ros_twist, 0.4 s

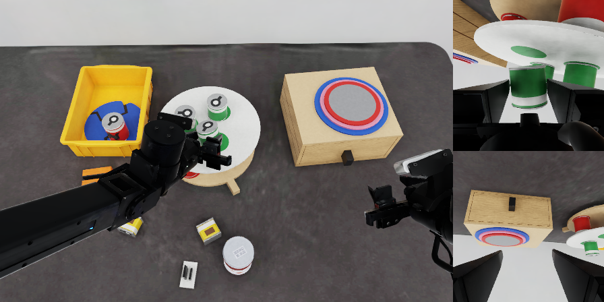R 253 -269 202, 68 18 -71, -26 97 0, 56. L 393 34 141, 76 -44 -48, 39 90 -21, 44. Camera 6 -3 734, 51 0 -86, -1 -100 -1

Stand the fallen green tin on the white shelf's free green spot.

right_twist: {linear: {x: 0.000, y: 0.000, z: 0.000}, angular: {x: 0.00, y: 0.00, z: 0.00}}
right_gripper: {position: 0.056}
left_twist: {linear: {x: 0.022, y: -0.018, z: -0.026}, angular: {x: 0.26, y: -0.46, z: -0.13}}
left_gripper: {position: 0.000}
